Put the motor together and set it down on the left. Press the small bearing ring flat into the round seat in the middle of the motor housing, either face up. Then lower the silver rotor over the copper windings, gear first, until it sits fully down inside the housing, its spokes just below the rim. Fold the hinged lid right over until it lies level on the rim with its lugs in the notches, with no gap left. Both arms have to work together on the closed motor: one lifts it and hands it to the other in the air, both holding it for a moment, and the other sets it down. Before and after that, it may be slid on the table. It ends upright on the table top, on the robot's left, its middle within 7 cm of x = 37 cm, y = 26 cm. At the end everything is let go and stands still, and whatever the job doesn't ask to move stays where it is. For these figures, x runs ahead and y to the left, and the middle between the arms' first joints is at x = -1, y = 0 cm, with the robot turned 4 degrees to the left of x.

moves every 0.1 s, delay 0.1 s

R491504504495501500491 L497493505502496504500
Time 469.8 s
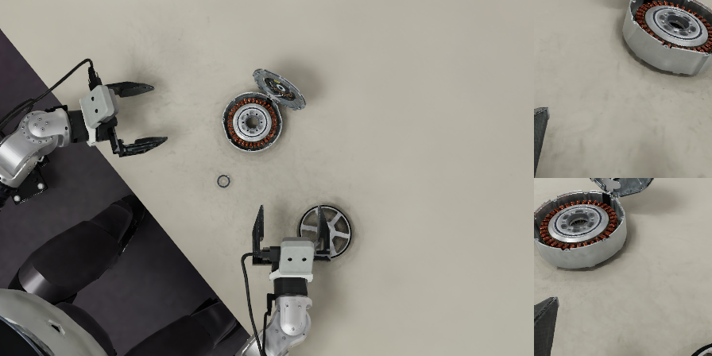C585 R509845269500523597600507498083e477832192 L460847307593531519527477406083e389833260

R481508508489503500491 L494487510503491507500
R471512512484504500484 L492480513505488509500
R466514514481504499488 L492476515505486510500
R465516514479505499482 L491476516505486511500
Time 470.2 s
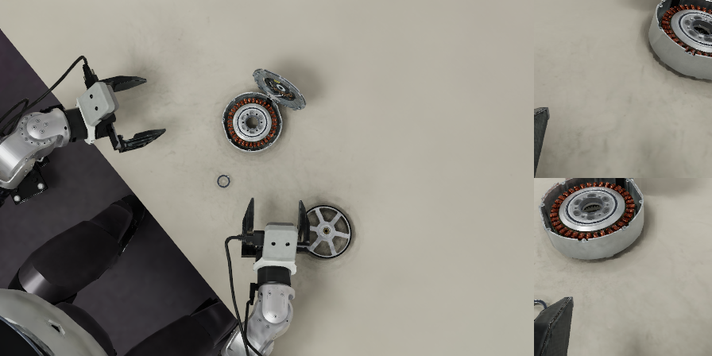C585 R502847272503536593600507494066e476833194 L458844310587538529538483409083e389832261

R467515513480505499487 L490479515504487511500
R478512507485503499493 L491487510503491508500
R482511505487503499487 L493490507502493506500
R484509505489503498488 L495491506502494505500
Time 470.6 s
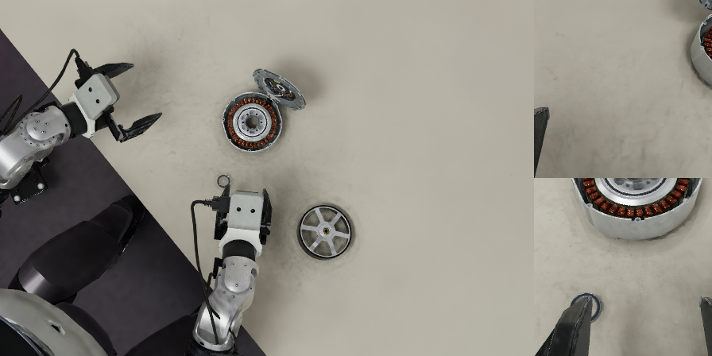C585 R492852276508554584599505488048e473834201 L455837315578546542551492414083e392831265

R482508507490502499494 L496490506502494504500
R487507504491502498500 L496493505502495503500
R490505503493501499500 L496494505502496502500
R493507502494501499495 L498496503
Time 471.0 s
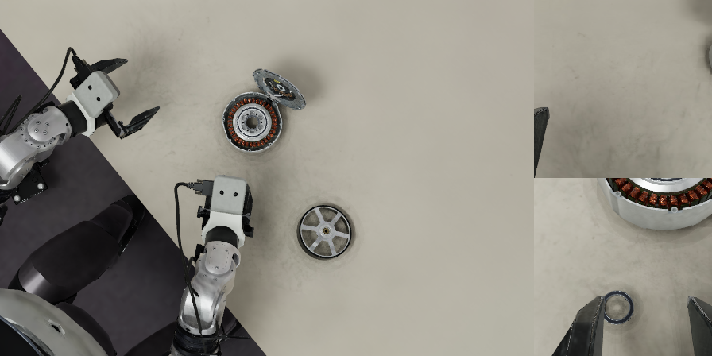C585 R486854279510563577599503485039e471834206 L454835316573549548556496417083e394830266

R494507502496501499495 L499497502
R494507503496501499500 L500497502
R494506503497500499500 L500497502
R494507503496500499500 L500498502
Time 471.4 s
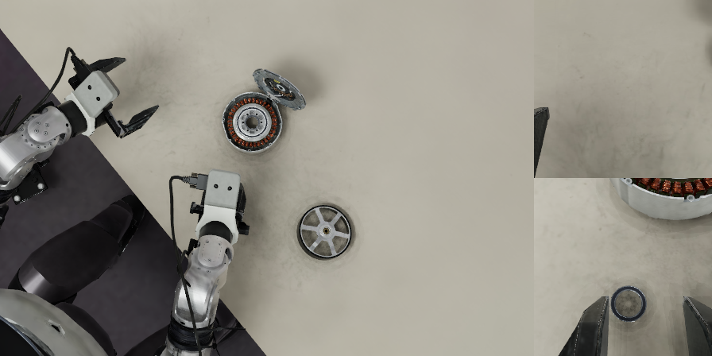C585 R484856279511566574599502483034e469834209 L454834316572549549557497418083e395830267

R495505503 L499499501
R496502502
R498500501
R498499501
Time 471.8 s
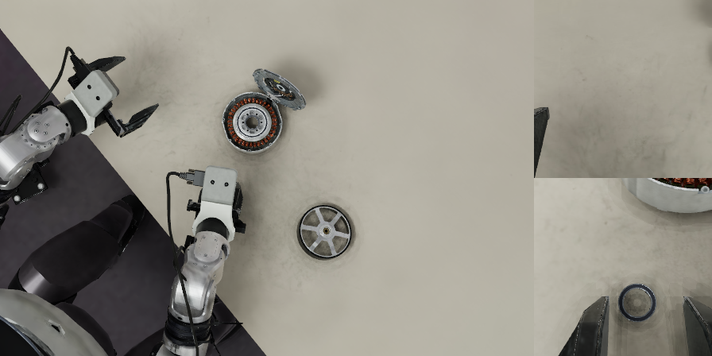C585 R483858279512568572598501483034e468834210 L454834317572549549558498418083e395830267

R498499502
R498499502
R499499501
hold
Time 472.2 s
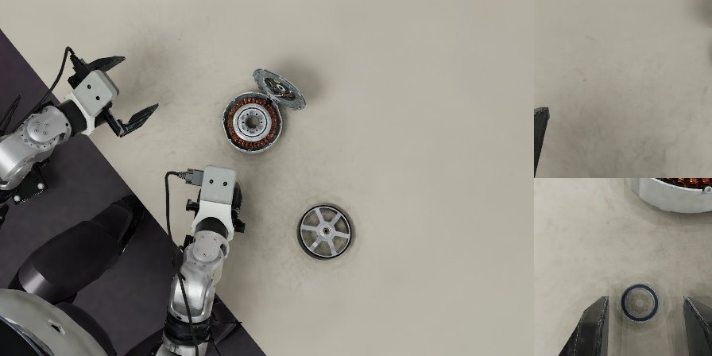C585 R483858279512569572599501483034e468834210 L454834317572548549558498418083e395830267

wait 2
R499503501
R499506501
R499509502
R500508500
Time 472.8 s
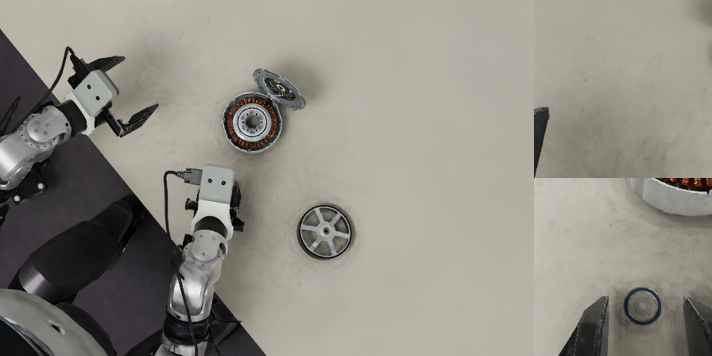C585 R483858280512568572599500484034e468834210 L454834317572548550558498418083e395830267

R500508500
R500509500
R500511500
R499508500
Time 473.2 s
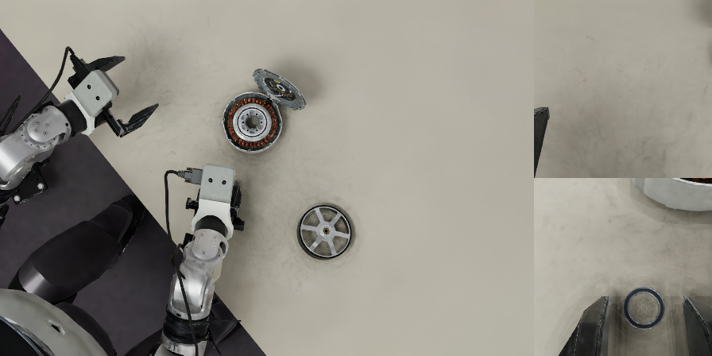C585 R483861280512568572599500483034e468834209 L454834317572548550558498418083e395830267

R499505499
R499503499
R500502499
R500502499
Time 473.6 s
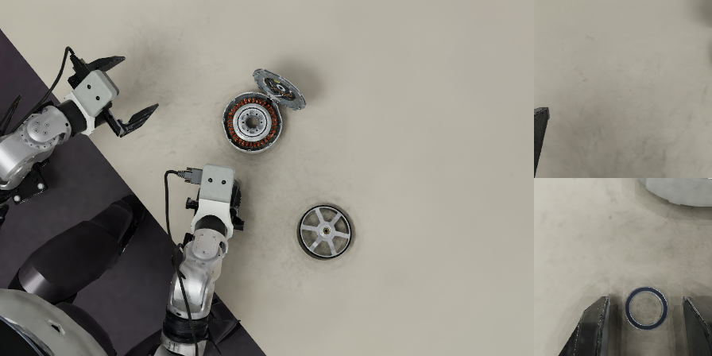C585 R483862280512568572599500483034e467835209 L454834317572548550558498418083e395830267

R500502499
R500502499
hold
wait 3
R500500500500500500474
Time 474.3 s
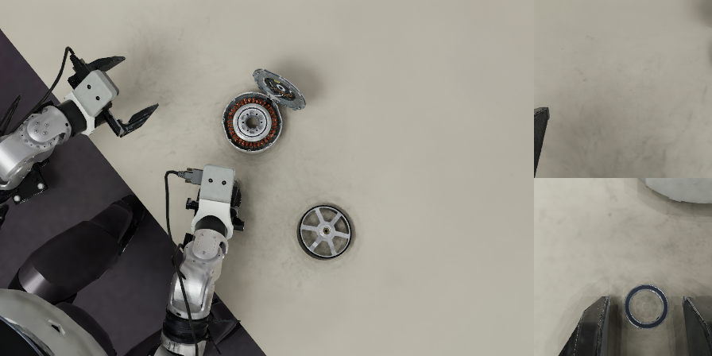C585 R483862280512568572599500483034e467835209 L454834317572548550558498418083e395830267

R500500500500500500474
R500500500500500500487
R500500500500500500490
R500500500500500500490
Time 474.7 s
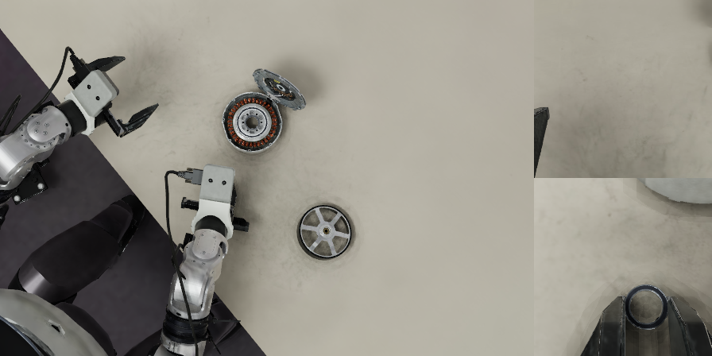C585 R483862280512568572599500483019e467834209 L454834317572549550558498418083e395830267

R500500500500500500490
R500490500500502500490
R500480500
R507469512500508500490
R513466523500512501490
R517473528499514501490
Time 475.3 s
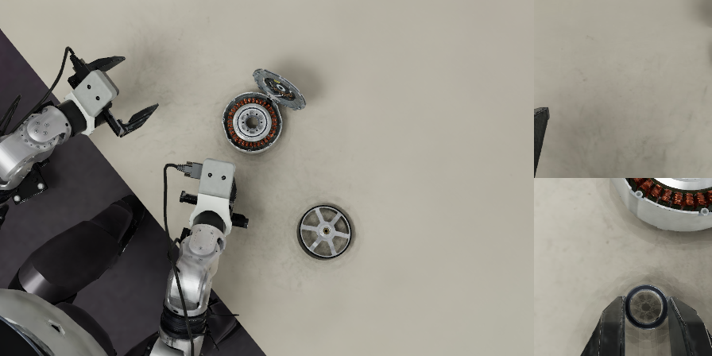C585 R483854284516567572598500478019e467833214 L454834317572549550558498418083e395830267

R515490514497511501490e499486522 Le501499501
R508500504498506501490e502494507 Le501499501
R508495511499506501490
R508487521501507501490
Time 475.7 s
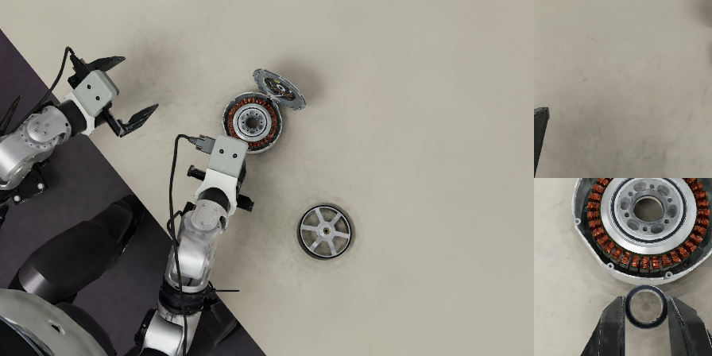C585 R488850289525569568594499466019e466827223 L454834317572549550558498418083e395830267

R510492525500509501490
R512501521500510500490
R512504518500509500490
R510502515500507499490
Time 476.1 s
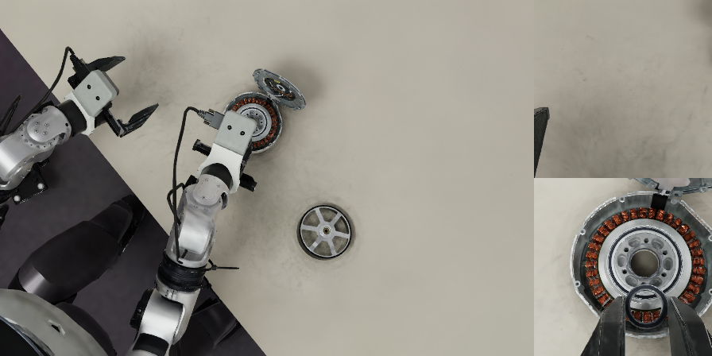C585 R491848297530569566590501457019e465821230 L454834317572548550558498418083e395830267

R508500513500505499490
R504499508500503499490
R502502505
R502502505
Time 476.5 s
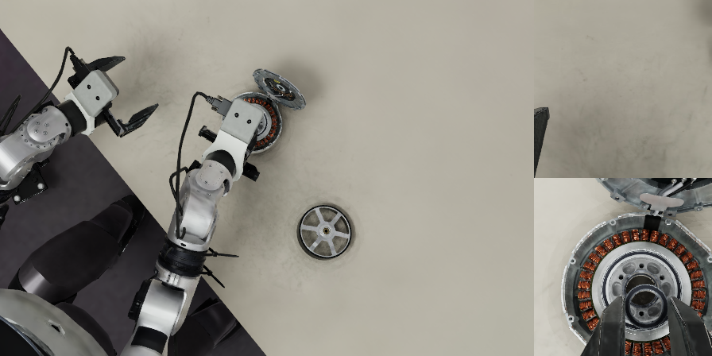C585 R493849301534570563588501452019e465817233 L454834317572549550558498418083e395830267

R502502506501501499490
R503502506
R502502506
R501500505
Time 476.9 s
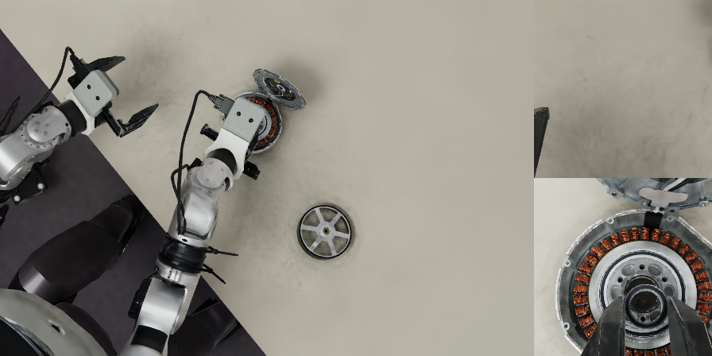C585 R493852302534570563587501451019e465816233 L454834317572548550558498418083e395830267

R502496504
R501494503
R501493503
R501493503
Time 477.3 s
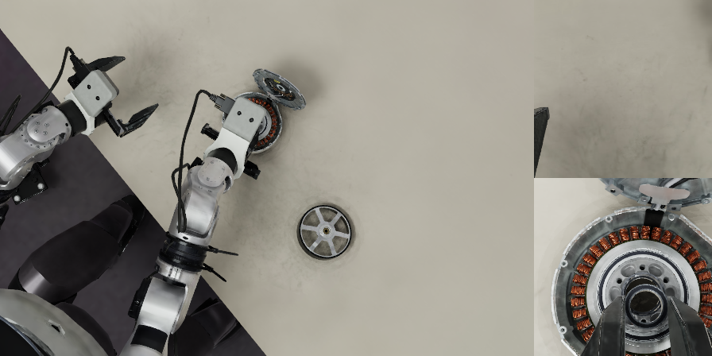C585 R493853302535570562587501451019e466816233 L454834317572548550558498418083e395830267

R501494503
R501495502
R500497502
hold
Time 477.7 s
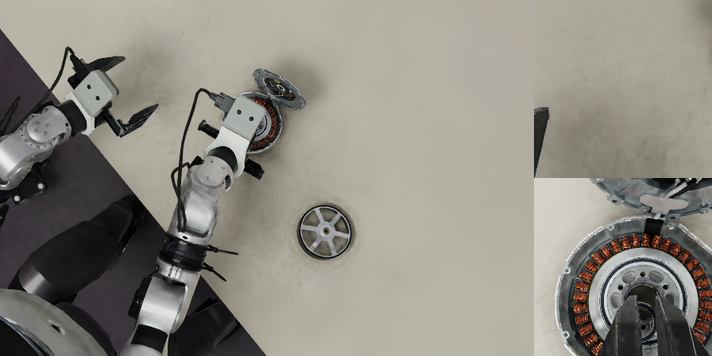C585 R494852302535569563587501451008e466816233 L454834317572548550558498418083e395830267

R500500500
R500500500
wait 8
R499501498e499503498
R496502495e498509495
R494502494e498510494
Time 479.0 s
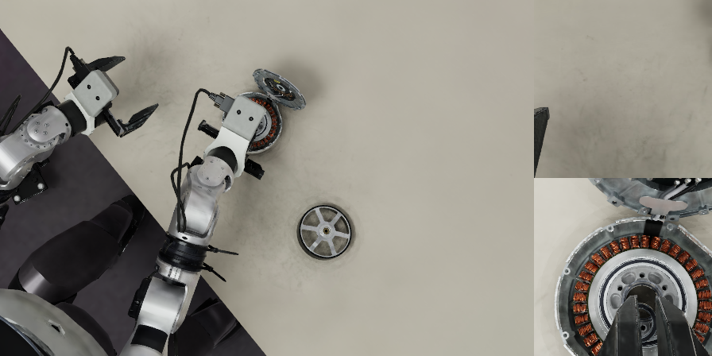C585 R494852302536569563587500451008e465816233 L454834317572548550558498418083e395830267

R493500498e498506496
R495499501
R497500501
R497500501
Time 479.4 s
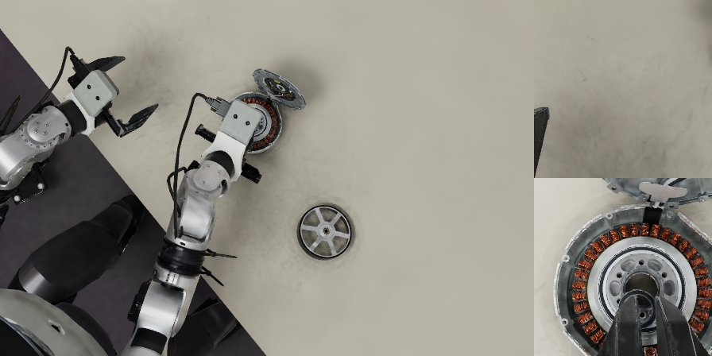C585 R493852301536569563587499451008e465818232 L454834317572548550558498418083e395830267

R498500500
R498500501
R498500500
hold
hold
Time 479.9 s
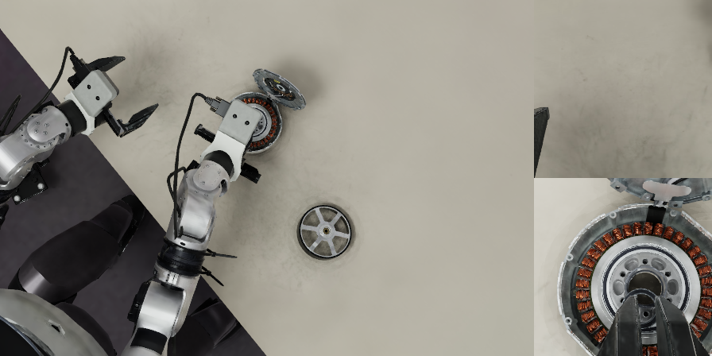C585 R492852301536569563587500451008e465818232 L454834317572548550558498418083e395830267

hold
R500500500500500500522
R500500500500500500522
R500501500500500500511
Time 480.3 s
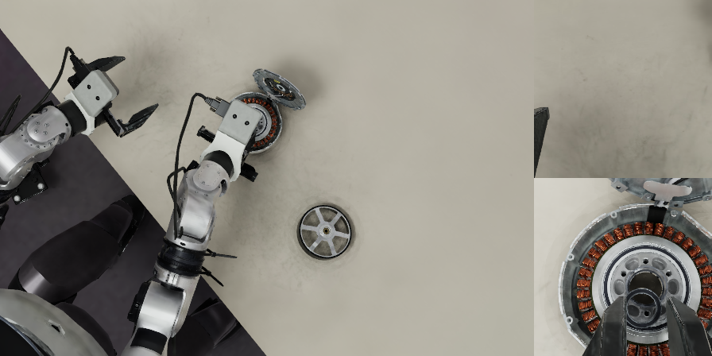C585 R492852301535569563587500451023e465818232 L454834317572548550558498418083e395830267

hold
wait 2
R500503500
R500506500
R500507500
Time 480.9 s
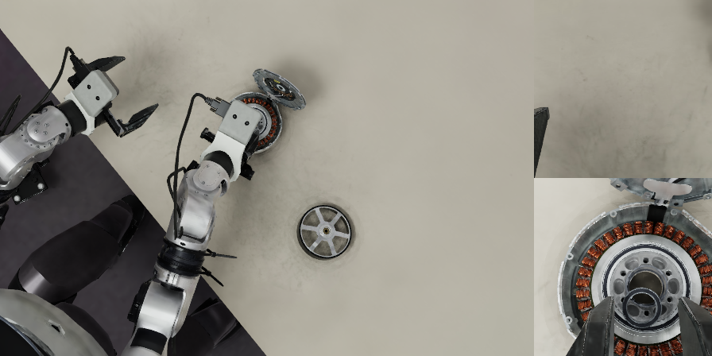C585 R492853301535569563587500451029e465818232 L454834317572548550558498418083e395830267

R500507500
R501508500
R500507500
R501504500
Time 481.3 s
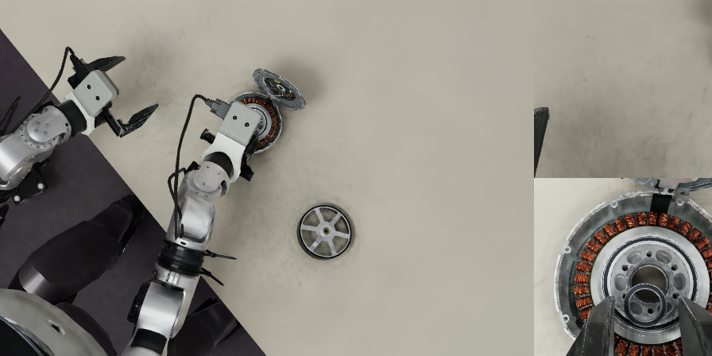C585 R492856301535569563587501451029e465819232 L454834317572549550558498418083e395830267

R502501500
hold
hold
hold
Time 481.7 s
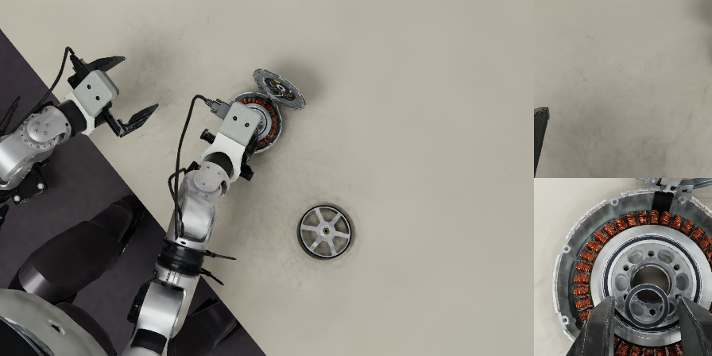C585 R492856301535569564587501451029e465819231 L454834317572549550558498418083e395830267

R501500499499500499482
R501500500500500499482
R500500500500500500491
R500500500500500500493
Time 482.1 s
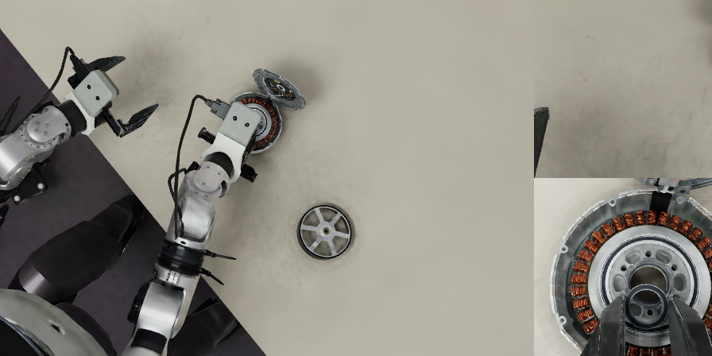C585 R492856301535569564587500451020e465819232 L454834317572549550558498418083e395830267

R500501500500500500493
R500500500500500500493
R502499502
R504499504
R503499504
R505499504
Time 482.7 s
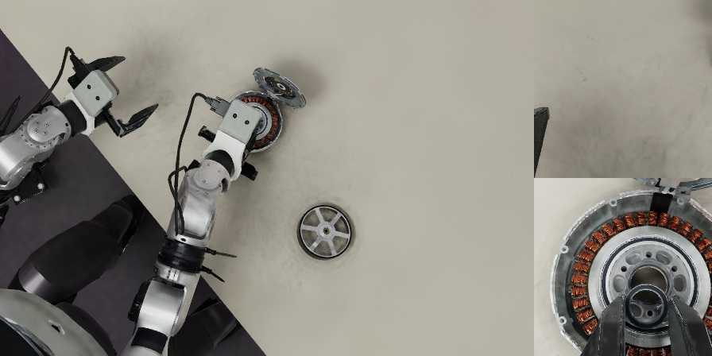C585 R493856302535569563588499452020e465817232 L454834317572549550558498418083e395830267

R506500505
R505500504
R502500502
hold
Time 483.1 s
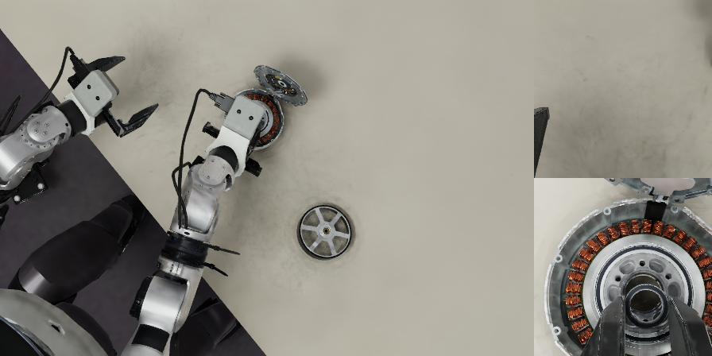C585 R494856303536569563587499452020e466815234 L454834317572549550558498418083e395830267

hold
hold
R501497502
R502494504
R502497505
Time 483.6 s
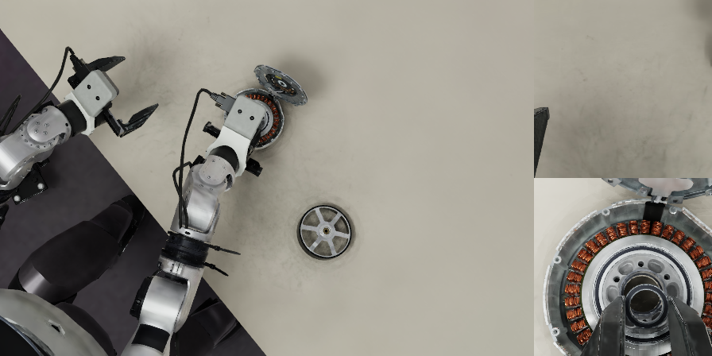C585 R494856303536569563587499451020e467814234 L454834317572549550558498418083e395830267

R502501505
R501503503
R501501502
hold
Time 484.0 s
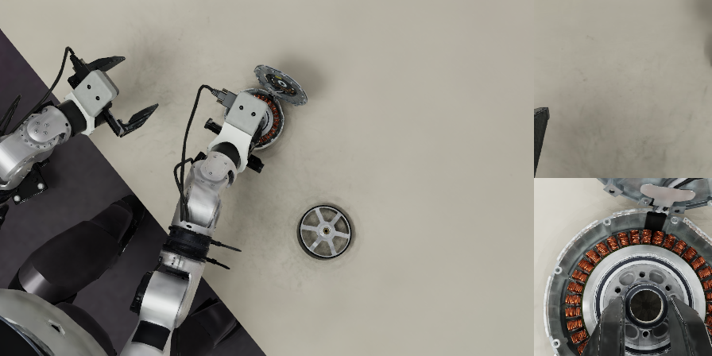C585 R495856305536569563587499451020e467811236 L454834317572549550558498418083e395830267

hold
hold
hold
R501499501500500500514
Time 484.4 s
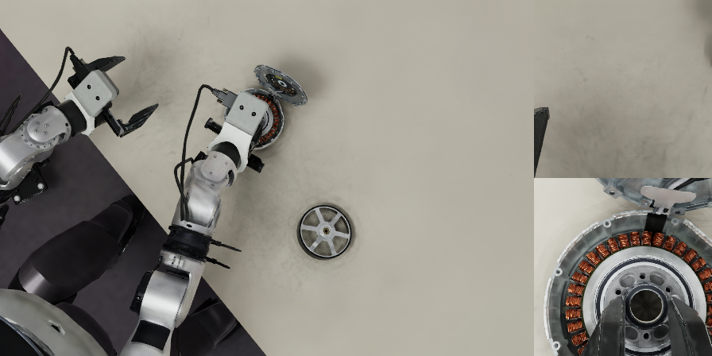C585 R495856305536569563587500451020e467810236 L454834317572549550558498418083e395830267

R501499500500500500505
hold
hold
hold
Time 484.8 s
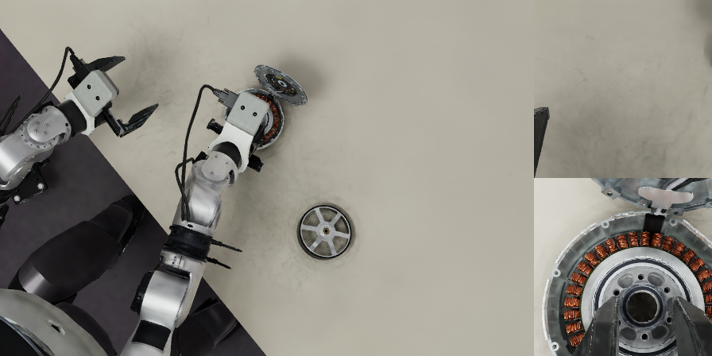C585 R495856305535569563587500451025e467810236 L454834317572549550558498418083e395830267

hold
hold
R500497500
R500493500
R500493501
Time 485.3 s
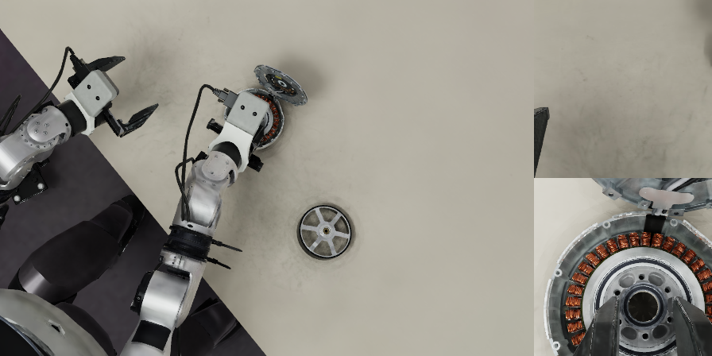C585 R495855305535569563587500451025e467810236 L454834317572549550558498418083e395830267

R500497500
R500501499500500500486
R500500500500500500486
R500500500500500500493
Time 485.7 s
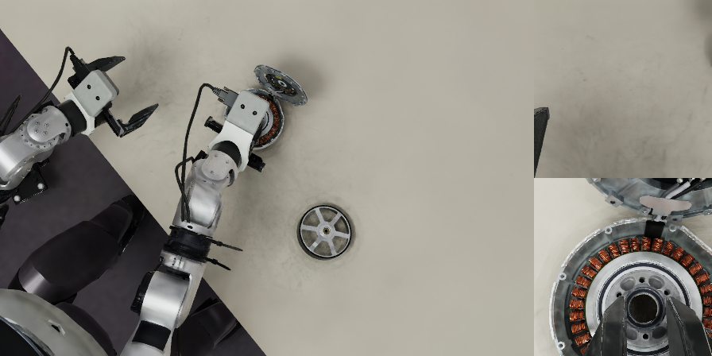C585 R495854305535569564587501451015e467810236 L454834317572549550558498418083e395830267

hold
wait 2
R500502500
R500506500
R500509500
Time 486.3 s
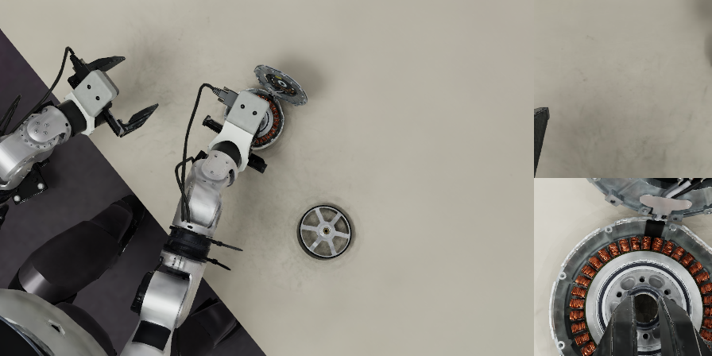C585 R495854305535569563587501451011e467810236 L454834317572549550558498418083e395830267

R499509500
R500505500
R500503499
R499494499
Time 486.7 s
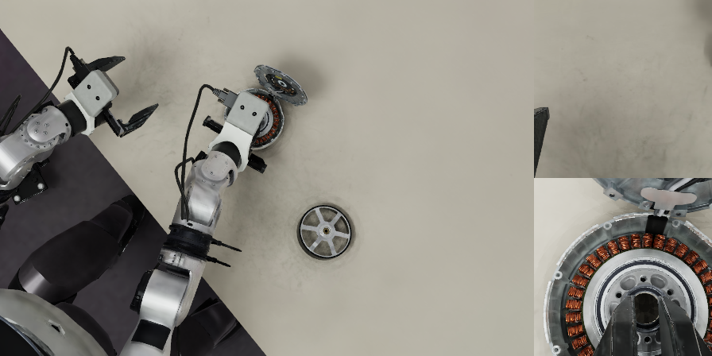C585 R495856305535568564587500451011e467809236 L454834317572549550558498418083e395830267

R499485499
R499479499500500500513
R499478500500500500513
R499486500500500500507
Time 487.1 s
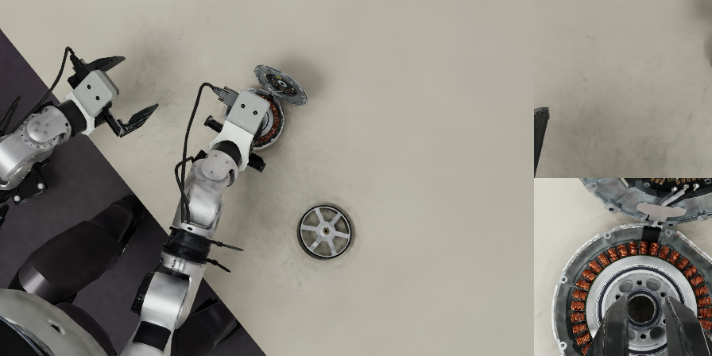C585 R495851305536568564587501451020e467811235 L454834317572549550558498418083e395830267

R498495500
R499498501
hold
hold
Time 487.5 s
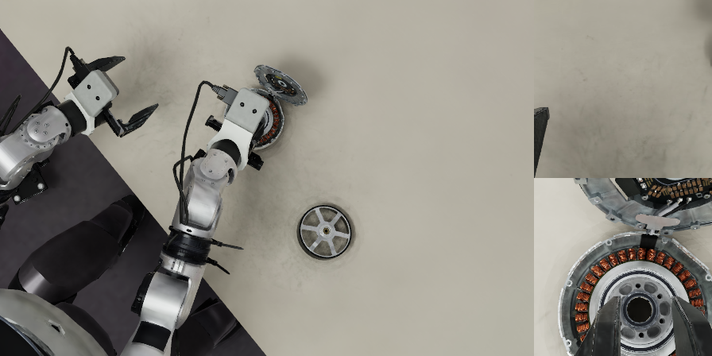C585 R495849305536569563587500451023e468811235 L454834317572549550558498418083e395830267

R503494494499501501500
R508489488499502501500
R516491477498505502500
R521496470497506503500
R522500467497507503500
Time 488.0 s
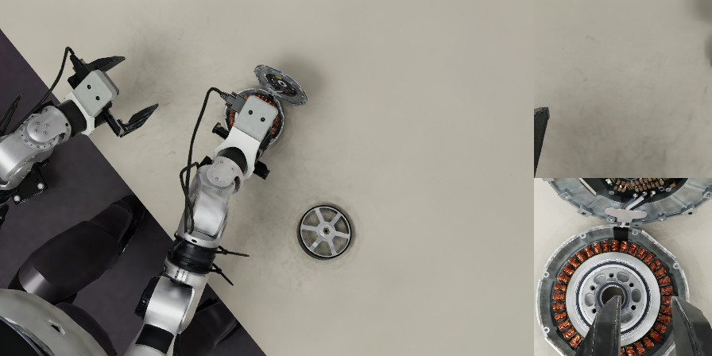C585 R499847300537570561585500447023e469814233 L454834317572549550558498418083e395830267

R522500467497507503500
R521501466497507503500
R523501465497507504500
R515501477498505503500
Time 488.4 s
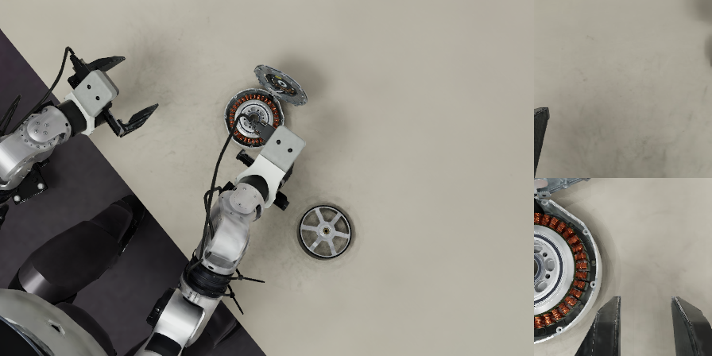C585 R507847288540574554580501440023e472818228 L454834317572549550558498418083e395830267

R514502477498505503500
R517503472497506503500
R522504466496507504500
R515503476497504503500
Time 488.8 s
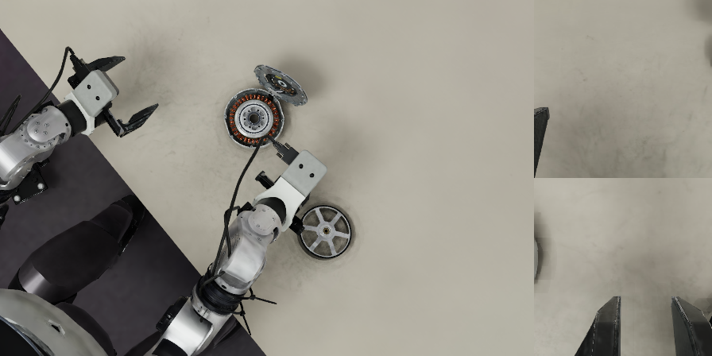C585 R514847278542576549575501434023e475820225 L454834317572549550558498418083e395830267

R512504479498504503500
R511504479498504503500
R513503478498505503500
R511503482498504503500
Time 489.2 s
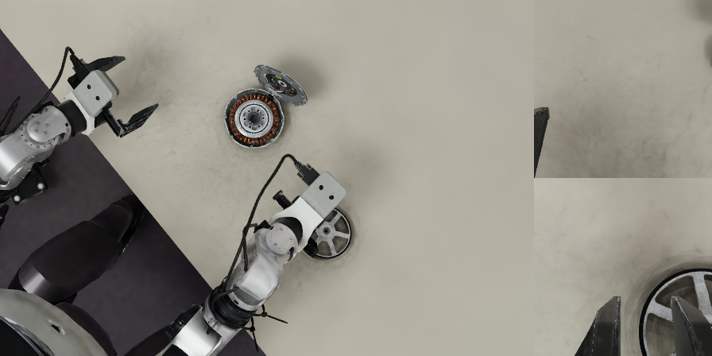C585 R520847270543579544571500430023e478820222 L454834317572549550558498418083e395830267

R509503485499503502500
R506504488
R504505490499501502500
R503506492
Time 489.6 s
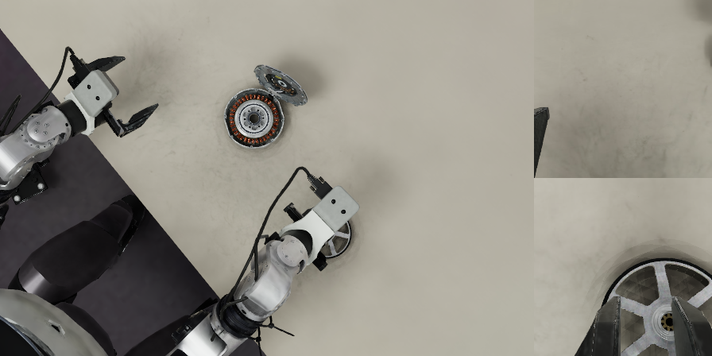C585 R523848266543580542569500427023e480820220 L454834317572549550558498418083e395830267

R503507492499502502500
R502509492
R503508492e504503491
R502507493e505503491
